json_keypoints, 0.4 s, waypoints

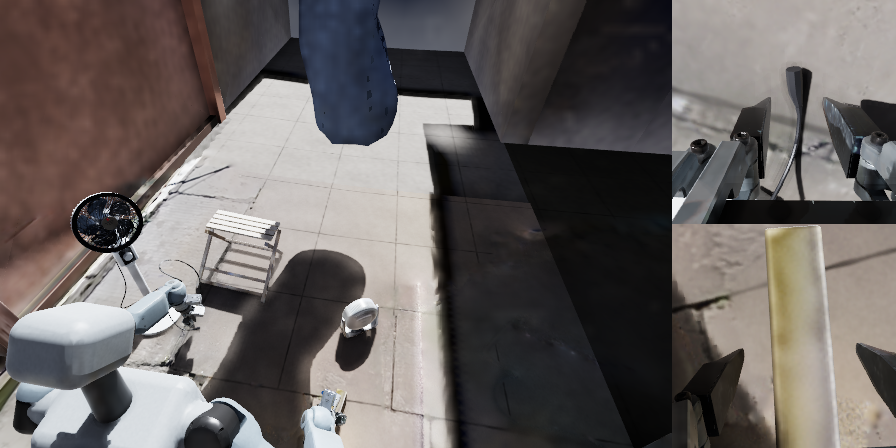R 281 -429 137, 44 -10 -89, -22 -97 0, 75. L 592 301 98, 10 3 -99, -96 -25 -10, 34. Camera -224 -513 1587, 73 11 -67, 14 -99 0
{"right": {"points": [229.3, -416.3, 244.4, 292.2, -382.1, 136.9, 270.8, -475.0, 137.1]}, "left": {"points": [580.3, 297.1, 217.1, 566.2, 294.1, 94.9, 618.0, 307.7, 100.5]}}

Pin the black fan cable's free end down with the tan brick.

{"right": {"points": [215.3, -417.4, 192.1, 273.6, -381.5, 82.8, 253.9, -474.0, 82.8]}, "left": {"points": [579.2, 303.0, 190.8, 565.0, 299.6, 68.7, 616.7, 313.2, 74.1]}}
